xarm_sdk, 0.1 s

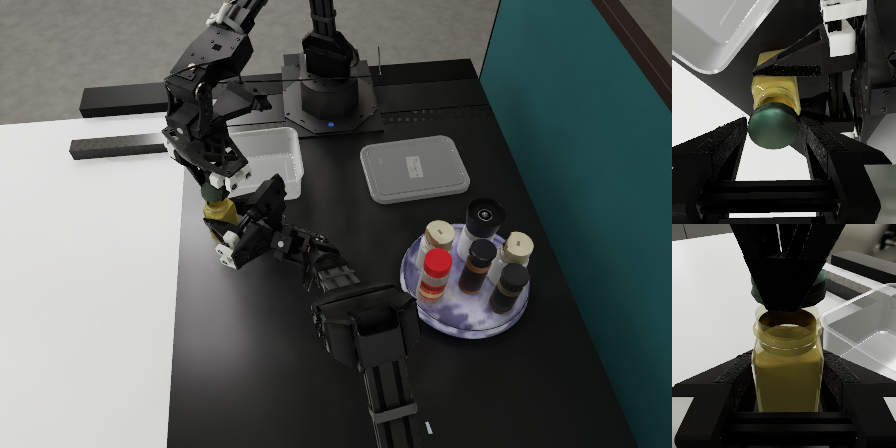R -238 129 63, -81 58 -10, 58 81 0, 40. L -230 128 136, -1 0 -100, 70 -72 -1, 41. Camera -98 -466 815, 7 59 -81, 99 -12 0
right.set_servo_cartesian([-238.3, 128.9, 63.5, 179.1, -84.4, 145.2])
right.set_gripper_position(570)
left.set_servo_cartesian([-229.7, 127.5, 136.0, -179.6, 0.4, 44.1])
left.set_gripper_position(591)

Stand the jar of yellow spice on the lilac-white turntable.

right.set_servo_cartesian([-238.5, 128.0, 58.4, 181.1, -83.6, 143.3])
right.set_gripper_position(0)
left.set_servo_cartesian([-229.5, 127.7, 133.4, -179.5, 0.2, 43.9])
left.set_gripper_position(0)
